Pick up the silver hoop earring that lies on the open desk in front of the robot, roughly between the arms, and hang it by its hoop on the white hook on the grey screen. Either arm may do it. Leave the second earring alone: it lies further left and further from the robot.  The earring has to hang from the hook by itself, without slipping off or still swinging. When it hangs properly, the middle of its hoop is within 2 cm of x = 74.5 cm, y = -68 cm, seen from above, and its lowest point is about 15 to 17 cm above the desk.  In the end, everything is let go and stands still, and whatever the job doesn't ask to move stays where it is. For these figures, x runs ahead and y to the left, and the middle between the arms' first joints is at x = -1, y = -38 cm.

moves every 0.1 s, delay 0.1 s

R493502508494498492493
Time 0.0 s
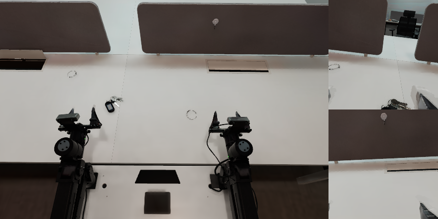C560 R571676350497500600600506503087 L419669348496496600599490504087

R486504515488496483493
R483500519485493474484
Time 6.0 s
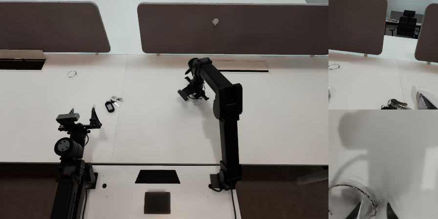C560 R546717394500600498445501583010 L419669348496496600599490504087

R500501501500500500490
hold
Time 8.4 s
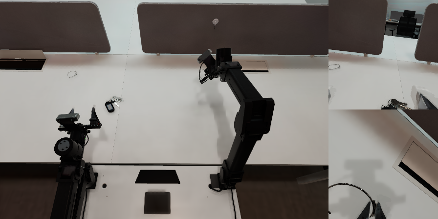C560 R563684418490572569586471543004 L419669348496496600599490504087

R511474534520527534497
R510473535521525536497
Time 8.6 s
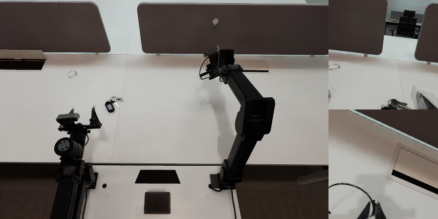C560 R566681423490562578596485524004 L419669348496496600599490504087

R510477537520522537497
R510479537520520538497
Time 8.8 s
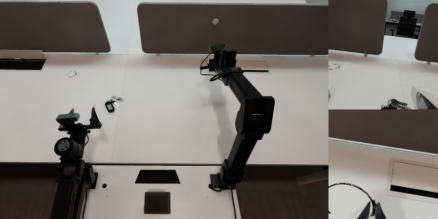C560 R568679430491550586600505508004 L419669348496496600599490504087

R511479538520518540497
R510478539521516541497
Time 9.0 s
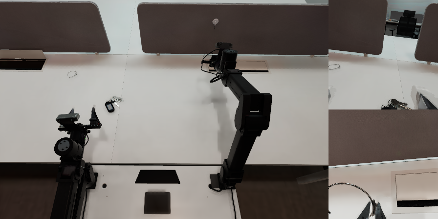C560 R570678436491539592596527497004 L419669348496496600599490504087

R510478543522513541497
R510476545523511541497
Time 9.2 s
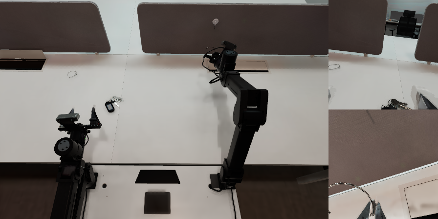C560 R572678444492526596586551493004 L419669348496496600599490504087

R510477544521507538497
R510478541520505535497
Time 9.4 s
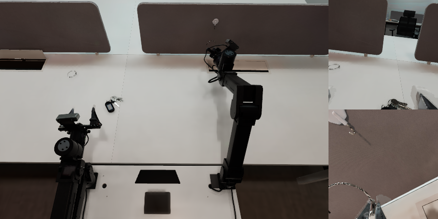C560 R573677453493513599571571495004 L419669348496496600599490504087

R507481531514503522497
R505484521508501511497
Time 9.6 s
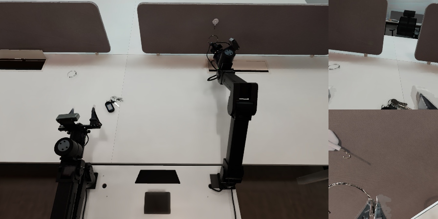C560 R575676460494505600558581500004 L419669348496496600599490504087

R503484510505501504497
R503488503504501501497
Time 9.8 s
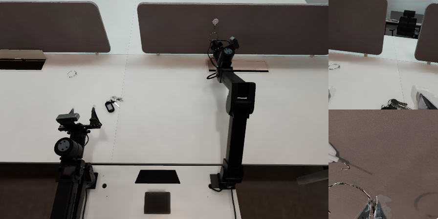C560 R575674463494502600556583501004 L419669348496496600599490504087

R502491501503501501497
R501490500503501500497
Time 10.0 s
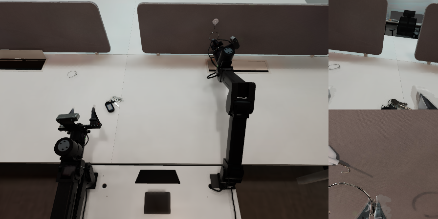C560 R575675463494503600556583501004 L419669348496496600599490504087

R501488500503501500497
R501488500503500500497
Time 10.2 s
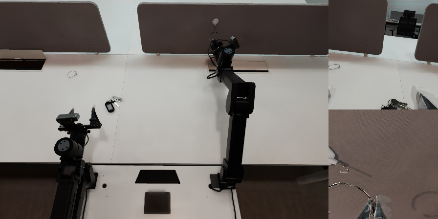C560 R575675463495502600555583501004 L419669348496496600599490504087

R501489500503500500497
R501491499
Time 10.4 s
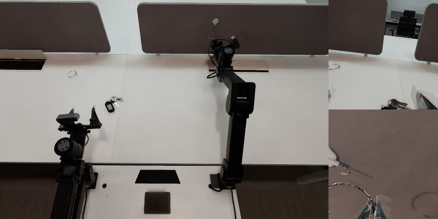C560 R575674463495502600556583502004 L419669348496496600599490504087

R501493499
R500495500
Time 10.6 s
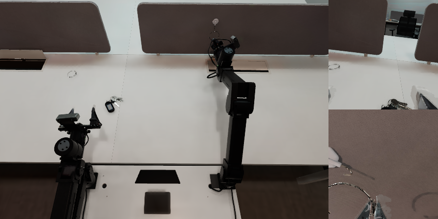C560 R575673463495500600556583502004 L419669348496496600599490504087

R500497500
hold
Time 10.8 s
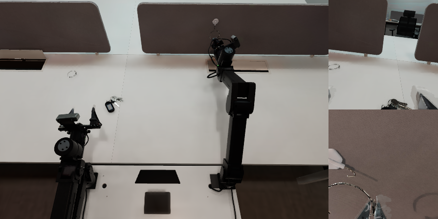C560 R575672463495500600556583503004 L419669348496496600599490504087

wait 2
R501501508
R501503516
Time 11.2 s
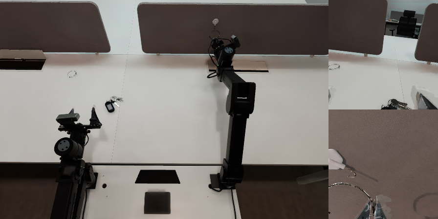C560 R576670464495498600556583504004 L419669348496496600599490504087

R501510520
R500518518496500500497
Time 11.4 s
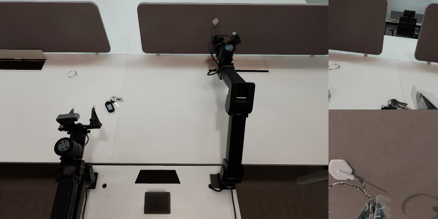C560 R576670468495497600556583505004 L419669348496496600599490504087

R500515513497500500497
R500512511
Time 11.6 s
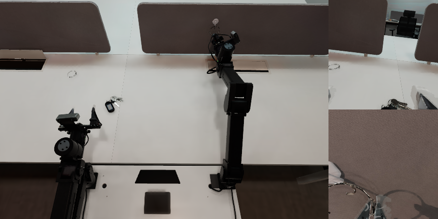C560 R576671470495498600556583505004 L419669348496496600599490504087

R500511510
R500512507
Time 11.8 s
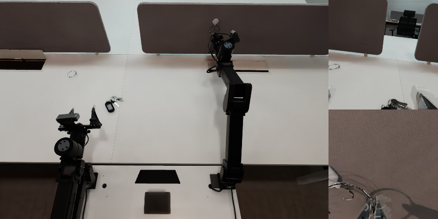C560 R576671472495497600556583505004 L419669348496496600599490504087

R500512505
R500512504
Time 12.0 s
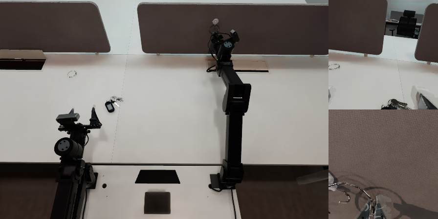C560 R576671473495497600556583505004 L419669348496496600599490504087

R500515503
R500517502
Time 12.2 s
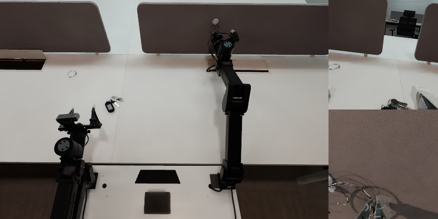C560 R576672473495498600556583505004 L419669348496496600599490504087

R501516502
R500514501
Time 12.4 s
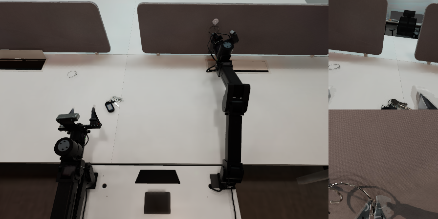C560 R576674474495498600556583504004 L419669348496496600599490504087

R500511501
R500510501
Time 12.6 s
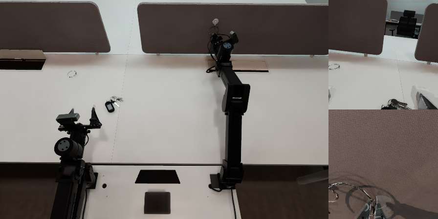C560 R576674474495498600556583504004 L419669348496496600599490504087

R500510501
R500509501
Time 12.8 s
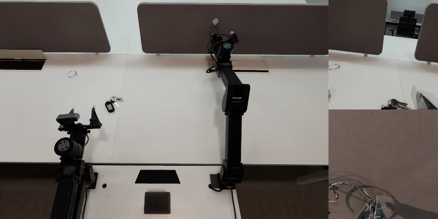C560 R576674474495498600556583504004 L419669348496496600599490504087

R500509501
R500509500
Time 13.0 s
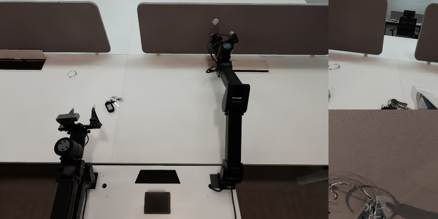C560 R576675474495498600556583504004 L419669348496496600599490504087

R500506500
R500504500
